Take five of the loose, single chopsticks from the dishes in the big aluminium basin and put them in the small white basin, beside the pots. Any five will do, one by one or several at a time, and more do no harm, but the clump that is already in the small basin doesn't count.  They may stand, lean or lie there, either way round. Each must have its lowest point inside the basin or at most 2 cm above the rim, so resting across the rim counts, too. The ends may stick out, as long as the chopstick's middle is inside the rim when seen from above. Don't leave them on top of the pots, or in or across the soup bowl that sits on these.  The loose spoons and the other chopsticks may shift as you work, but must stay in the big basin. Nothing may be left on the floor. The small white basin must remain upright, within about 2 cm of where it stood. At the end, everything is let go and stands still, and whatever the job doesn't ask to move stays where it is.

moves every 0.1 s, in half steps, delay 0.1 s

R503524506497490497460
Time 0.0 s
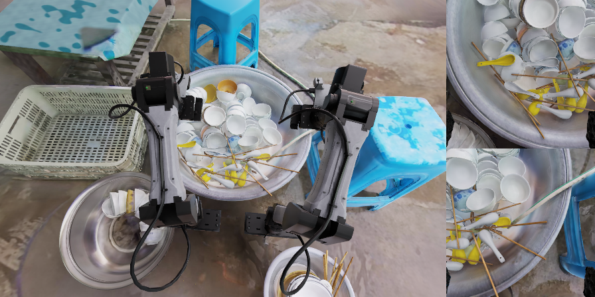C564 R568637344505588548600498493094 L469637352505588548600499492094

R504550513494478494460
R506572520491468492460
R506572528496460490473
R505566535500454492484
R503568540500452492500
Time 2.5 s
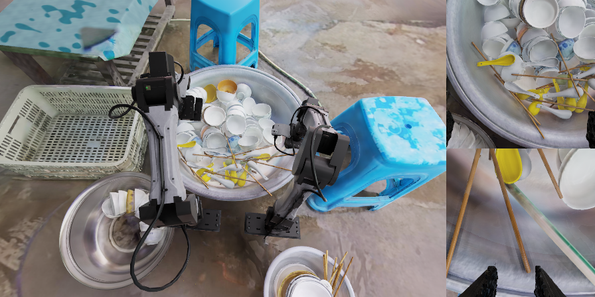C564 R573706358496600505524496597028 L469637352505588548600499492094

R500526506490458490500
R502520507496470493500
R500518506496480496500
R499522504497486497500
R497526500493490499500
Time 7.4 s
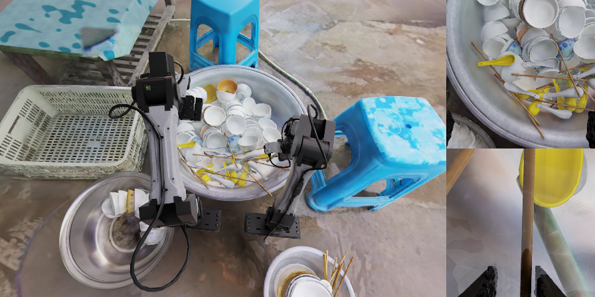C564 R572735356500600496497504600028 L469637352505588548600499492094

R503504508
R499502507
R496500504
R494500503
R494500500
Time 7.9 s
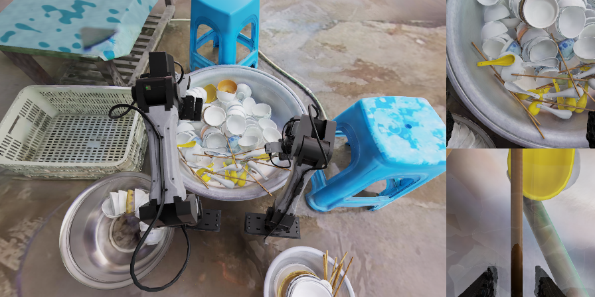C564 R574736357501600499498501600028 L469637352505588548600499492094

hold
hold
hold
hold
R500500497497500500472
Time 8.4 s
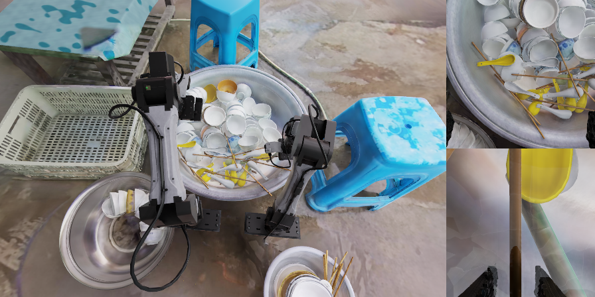C564 R573736358500600499498501600028 L469637352505588548600499492094

R501500499497500500472
R500500497497500500491
hold
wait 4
R503478497
R506458494499504499496
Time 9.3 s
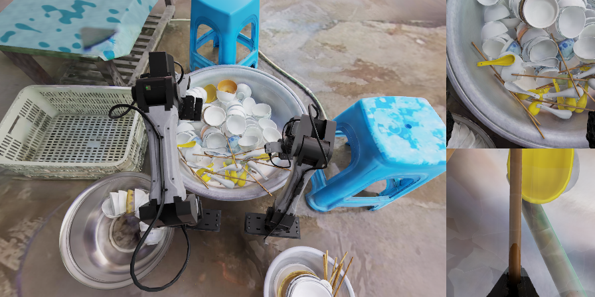C564 R573736357500600499498501600005 L469637352505588548600499492094

R512430484499512499496
R522404480500522497496
R536384465501536496496
R545378457501546493496
R544392443497552494496
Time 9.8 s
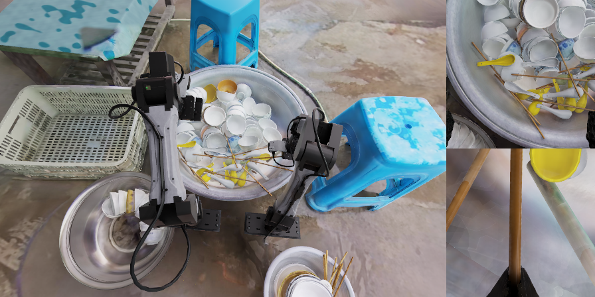C564 R576726352498600495509505599005 L469637352505588548600499492094

R540406433494554494496
R537416427493556496496
R533420426493556496496
R530424423490556496496
R527428420490556496496
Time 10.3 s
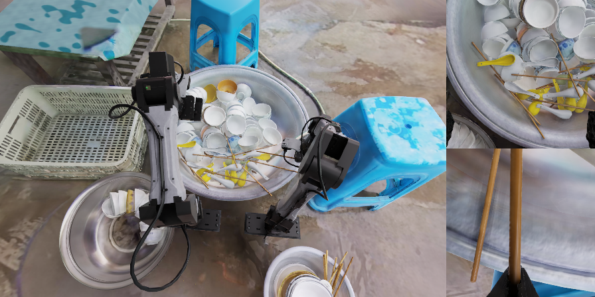C564 R584713343496600493538508592005 L469637352505588548600499492094

R527432418490556496496
R527432418490556496496
R524436418491554494496
R520438416490554496496
R518442415490554493496
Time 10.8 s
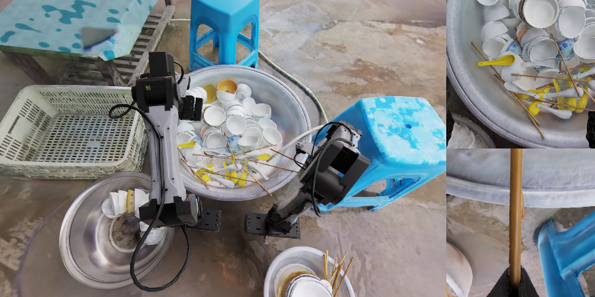C564 R591703327490599489570515570005 L469637352505588548600499492094

R516446412489554495496
R514450411489554495496
R508454408487554493496
R504458407487552493496
R499462407486552495496
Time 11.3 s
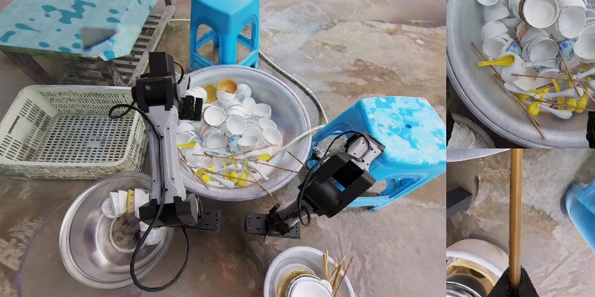C564 R596695312486598488590518540005 L469637352505588548600499492094

R493468404484552496496
R489474400482552496496
R484476398482550496496
R481478398482550496496
R477480400480550495496
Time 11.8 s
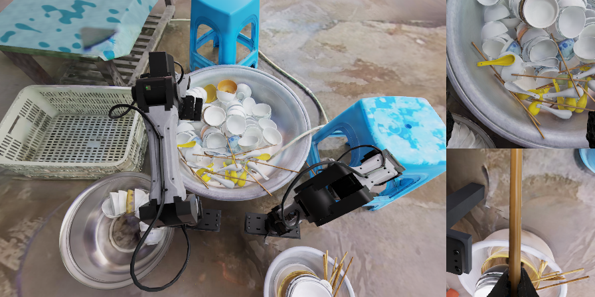C564 R598692297482597486598519509005 L469637352505588548600499492094

R476484401479550496496
R470486401477548498496
R467488402477548498496
R463490403477548498496
R459492404476548496496
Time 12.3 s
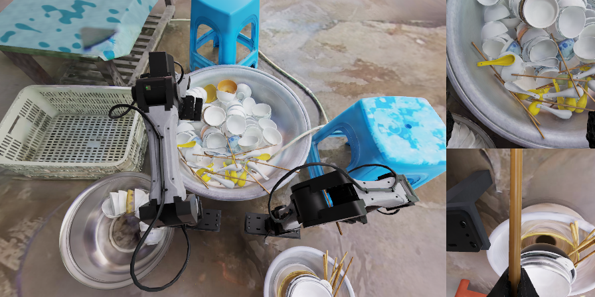C564 R596690276476596485594519470005 L469637352505588548600499492094

R455494409476548496496
R450496410476546496496
R446498415476546496496
R445500419474546495496
R444504423474546495496
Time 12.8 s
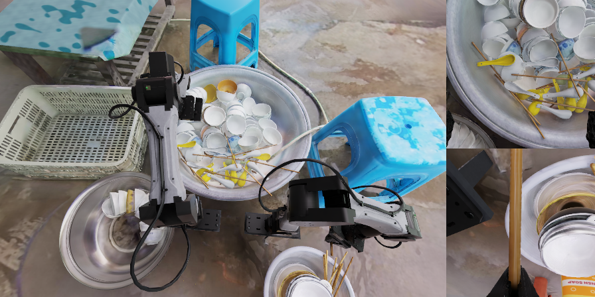C564 R588691259469594485578516439005 L469637352505588548600499492094

R445504424474546492496
R445506427473546491496
R447508432470546491496
R442510439470546493496
R440512442470546493496
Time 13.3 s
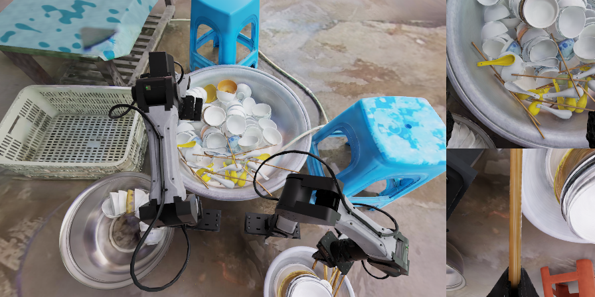C564 R576693247463592488553510416005 L469637352505588548600499492094

R441512449469544495496
R448510456470538496496
R457508461472530498496
R473504468476520496496
R478506473477514498496
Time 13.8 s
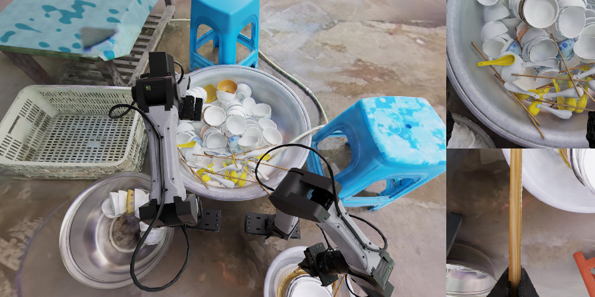C564 R564696241459591492528504404005 L469637352505588548600499492094

R481510476479512496496
R480512478480514497496
R481510476480514497496
R484508476477512498496
R484508479479510499496
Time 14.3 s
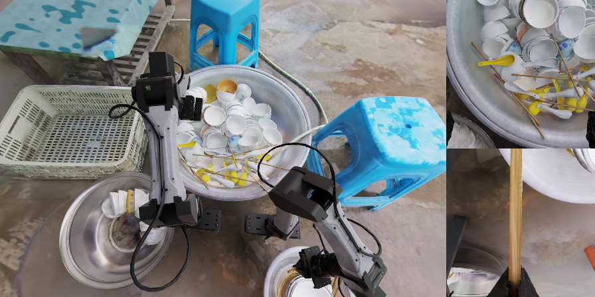C564 R561698239458590493520502402005 L469637352505588548600499492094

R483508480479510499496
R486506478480510497496
R490502479480506497496
R494500480480504497496
R495498482483502497496
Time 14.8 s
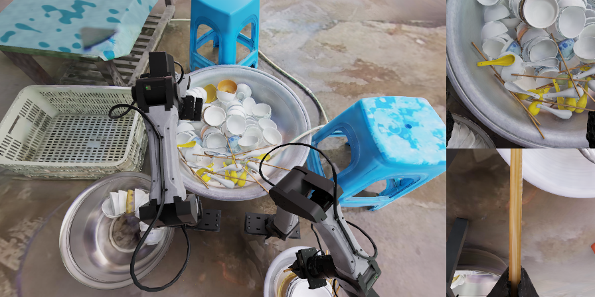C564 R559700238457590493515500401005 L469637352505588548600499492094

R494496483483502497496
R496496485483502497496
R496496485484500499496
R497496486487500499496
R498498490492502500496
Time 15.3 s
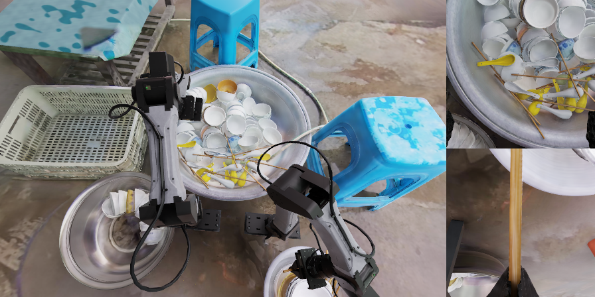C564 R558700237458590490514495401005 L469637352505588548600499492094

R498500493
hold
hold
hold
hold
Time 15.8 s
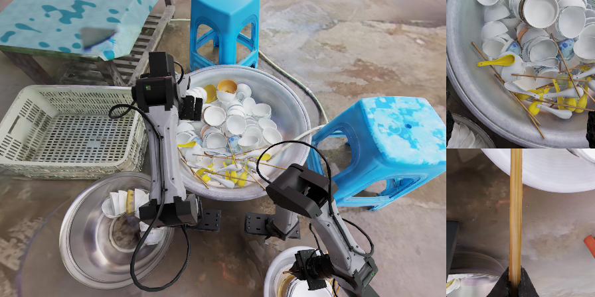C564 R558700236458590487514492401005 L469637352505588548600499492094

hold
R503518494499498499496
R504534487496498496496
R507546482494498494496
R511548474493496493496
R515550470494494494496
R515552470493494496496
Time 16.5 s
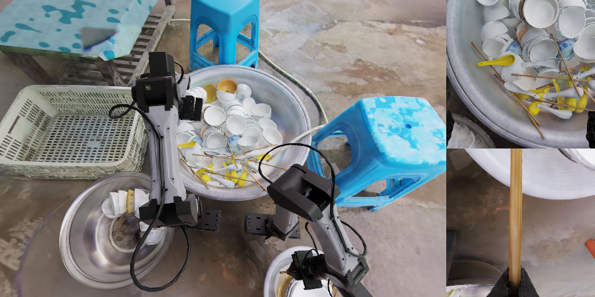C564 R558706235460590485511489401005 L469637352505588548600499492094

R512554476494494497496
R510558481497494497496
R508558483
R510556481
R510558484
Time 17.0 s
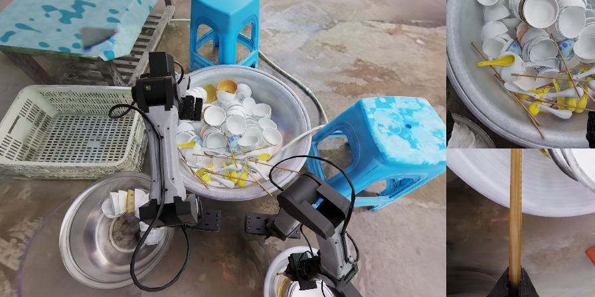C564 R558716233460590484511487402005 L469637352505588548600499492094

R507560487
R501564496501496501496
R500562497504496501496
R503556497504496501496
R506538494
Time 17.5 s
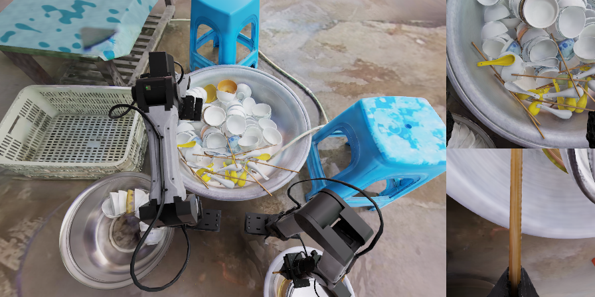C564 R557728233459590486512489401005 L469637352505588548600499492094

R506532494
R503530497503496500496
R501532501504496501496
R501530501504496501496
R500526503
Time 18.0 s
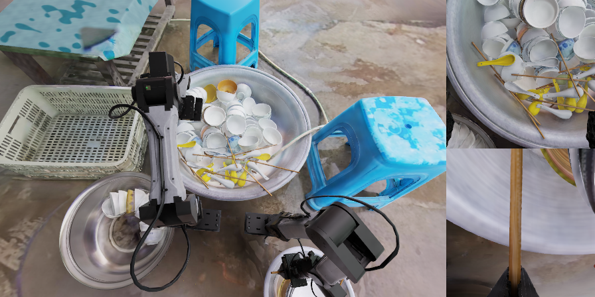C564 R557734233458590486512490401005 L469637352505588548600499492094

R500526503504496501496
R499526504506496503496
R499522504506496503496
R500516503504496501496
R500510503
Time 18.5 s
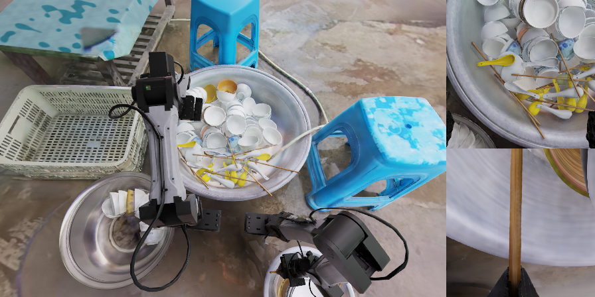C564 R556737233458590486512490401005 L469637352505588548600499492094

R499510504504496501496
R497508509506496503496
R497508509507496501496
R497506509506496503496
R499504504
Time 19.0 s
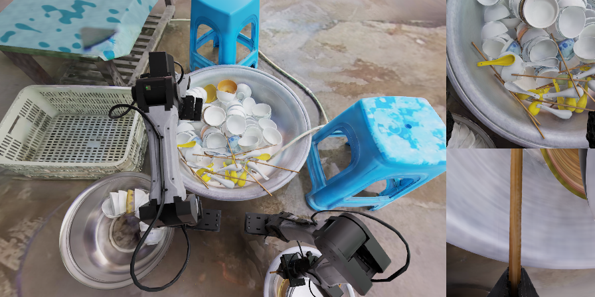C564 R556738233458590486512490401005 L469637352505588548600499492094

R499504504
hold
hold
hold
R501500501501500499514
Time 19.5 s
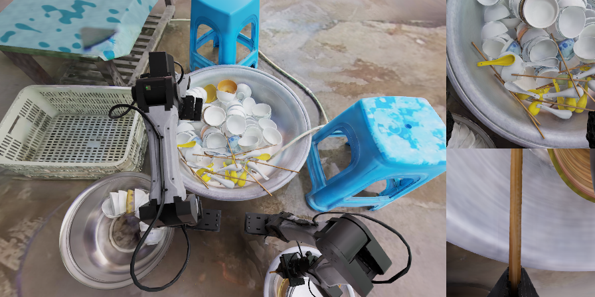C564 R556738233458590486514491401005 L469637352505588548600499492094

R501500501501500499513
R501500501501500499510
hold
hold
hold
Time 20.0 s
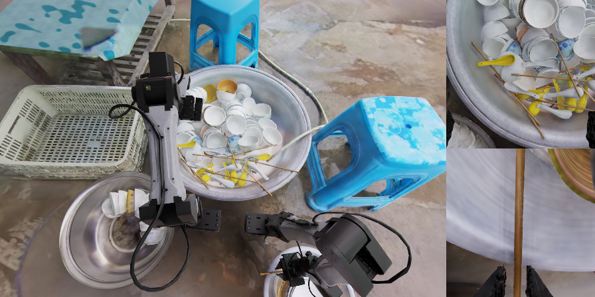C564 R556738233458590486514492401017 L469637352505588548600499492094

hold
hold
R509472503
R516446504501496499500
R536418509504486501500
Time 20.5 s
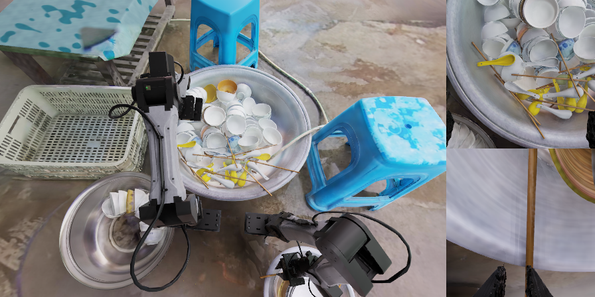C564 R556737234458590487514492401017 L469637352505588548600499492094

R555402515507476501500
R564414532514468505500
R556430546519466510500
R549450559520464514527
R549458561519462512527
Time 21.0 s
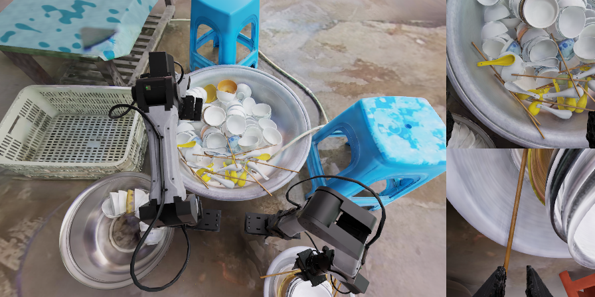C564 R569724235464591480533492406017 L469637352505588548600499492094

R553462563514460511514
R553466563513460510500
R549468567513460510500
R544470570513462513500
R535472576513462515500
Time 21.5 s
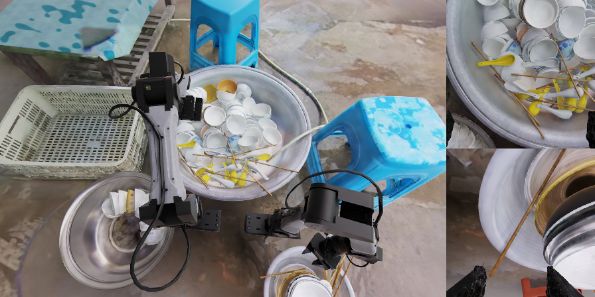C564 R583718248467591475565503424044 L469637352505588548600499492094

R530474579512460517500
R520474583510460518500
R513474585510460518500
R503474586509460517500
R497474586507460518500
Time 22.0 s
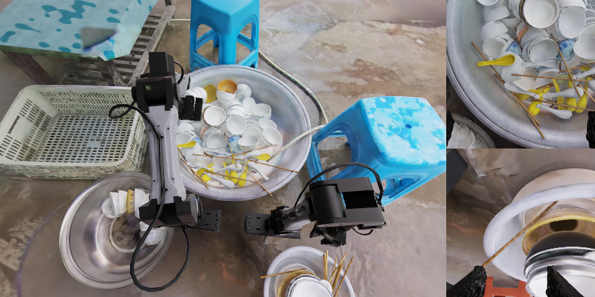C564 R591715264471591470586511451044 L469637352505588548600499492094

R489474586507460518500
R486474587506460517500
R477476584507460515500
R472476584507458515500
R470478583507458513500
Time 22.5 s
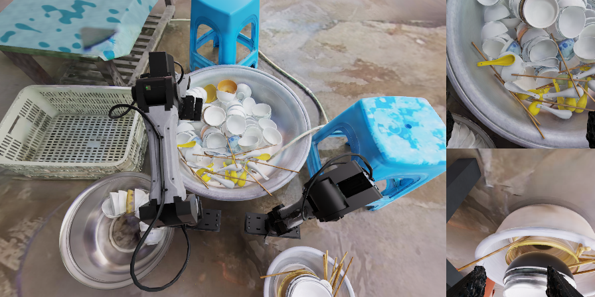C564 R591713282477591466597518483044 L469637352505588548600499492094

R470478583509458511500
R469478584513456510500
R467480583514456508500
R466480584516456507500
R467480585518456507500
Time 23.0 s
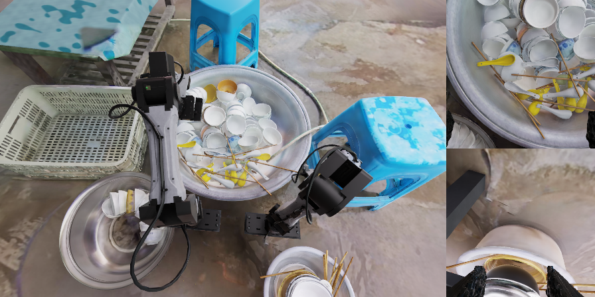C564 R587712298485593467597520512044 L469637352505588548600499492094

R467480588521456504500
R469482590524456501500
R469484592525456500500
R472486601530456498500
R473486605533456498500
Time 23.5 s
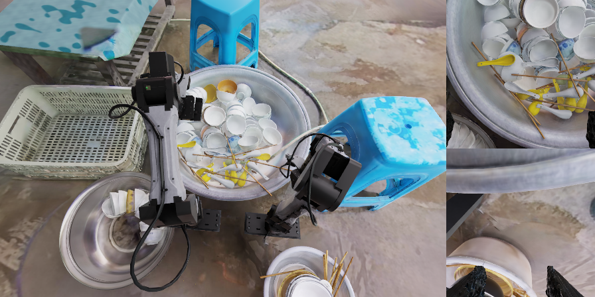C564 R579711314493596472586520546044 L469637352505588548600499492094

R471490608533454498500
R469494607533454498500
R465500608531452500500
R466514604528454500500
R465528600527456501500
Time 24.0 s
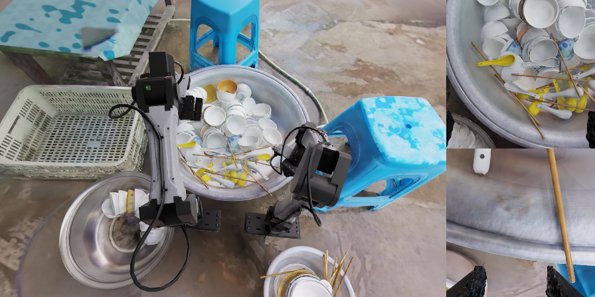C564 R571711330500599486568511573044 L469637352505588548600499492094

R470548585524464501500
R476562574521472501500
R485570553516482501500
R491570536511490503500
R495558528511494503500
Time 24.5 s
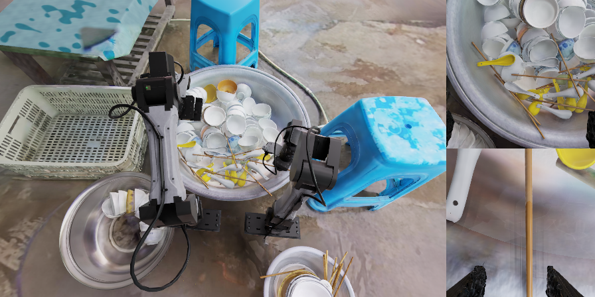C564 R567722340502600493553505585044 L469637352505588548600499492094

R495536528513496501500
R495530526510496501500
R495528523510498501500
R493530516506498503500
R492528511
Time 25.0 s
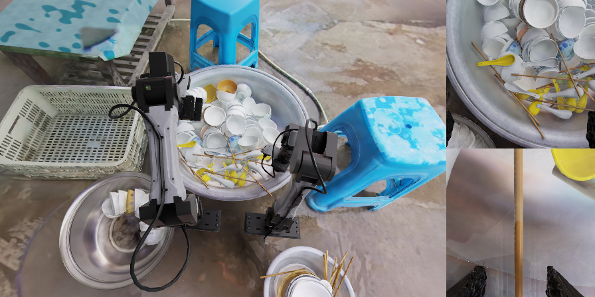C564 R567729342502600496552503585044 L469637352505588548600499492094

R492524514
R492524514506498503500
R492524511
R490524510
R492516511
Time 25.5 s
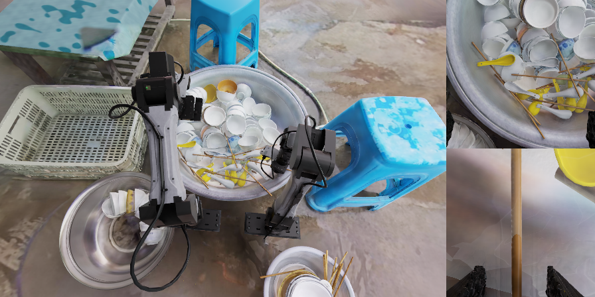C564 R567733342502600496552502585044 L469637352505588548600499492094

R492512509
R492508509
R492508506
R492506506
R492506506
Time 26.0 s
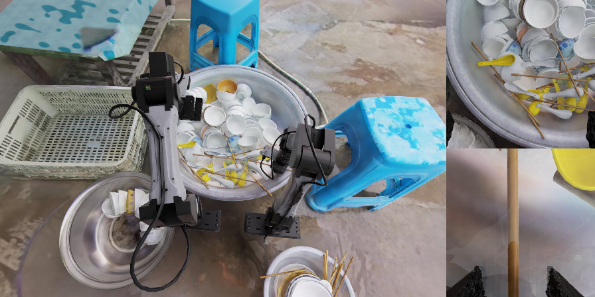C564 R567734342502600497552501585044 L469637352505588548600499492094

R492506506
R493504504
R496502504
R499498501
hold
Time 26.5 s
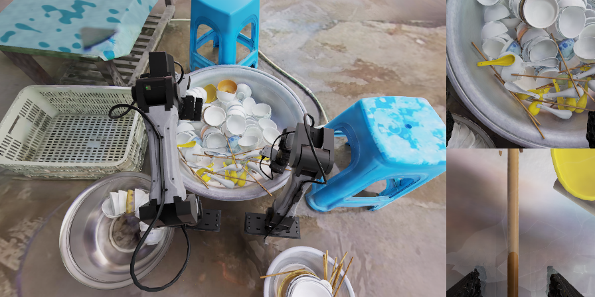C564 R566735343501600498551501586044 L469637352505588548600499492094

hold
R500500500500500500460
R500498500500500500460
R500498500500500500478
R500498500500500500495
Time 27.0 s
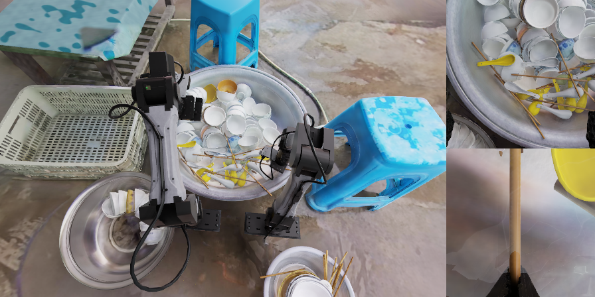C564 R566735343501600498551501586005 L469637352505588548600499492094

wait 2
R501478499
R501458499500504500496
R506426491501510499496
R510398484501516499496
R519382471501532499496
R528378454499544499496
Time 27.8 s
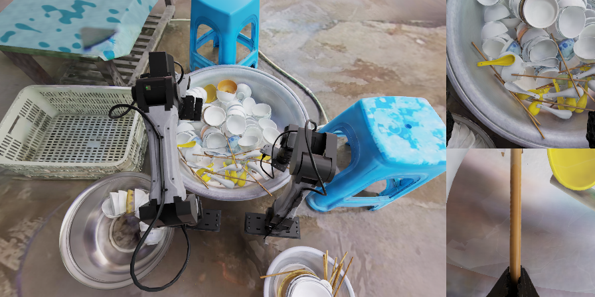C564 R566727342501600500553500585005 L469637352505588548600499492094

R534388439496554499496
R534396430496558499496
R536408426493560499496
R537414424494560497496
R541422423493560496496
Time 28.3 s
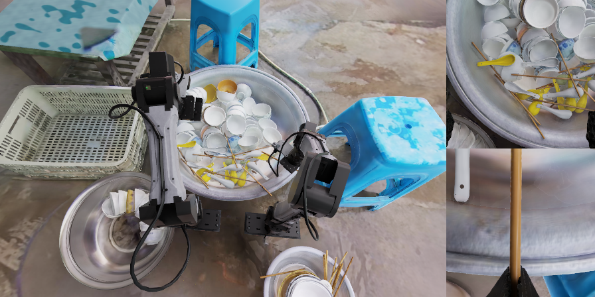C564 R572708333501600502576498565005 L469637352505588548600499492094

R541426423494558494496
R545432421493558493496
R550438420493558490496
R552448417491558489496
R552454417490556487496
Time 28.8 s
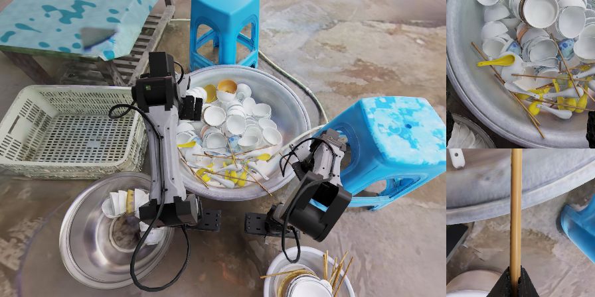C564 R580699320501600500594499533005 L469637352505588548600499492094

R551460413490556487496
R550464412488556486496
R547468409487554485496
R544474406486554486496
R538480400483554486496
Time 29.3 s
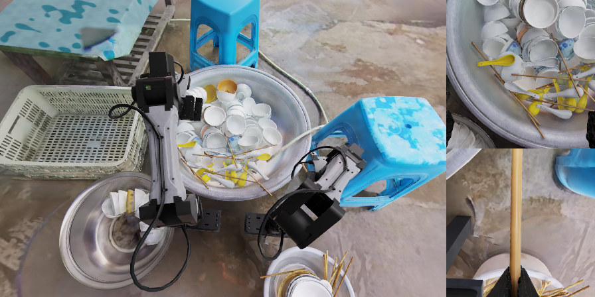C564 R589695306504600496600496502005 L469637352505588548600499492094

R532484398483554486496
R524488395483552486496
R517492394483552486496
R508494394483552489496
R505496397484552488496
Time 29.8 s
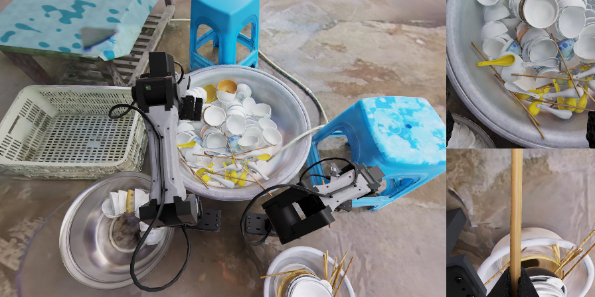C564 R596694289506599489594490468005 L469637352505588548600499492094

R501496398484554488496
R498498401484554485496
R499498407483554483496
R496498410484552482496
R494496411484554482496
